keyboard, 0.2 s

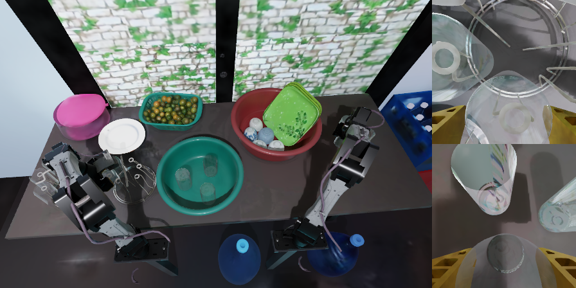R 597 908 673, 33 80 51, 84 -1 -54, 54. L -470 851 431, 26 94 23, 60 3 -80, 69. Camera 995, -2 82 57, 100 3 0

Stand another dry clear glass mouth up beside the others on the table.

R> f2 w1 x41 L> d1 f3 w1 x1
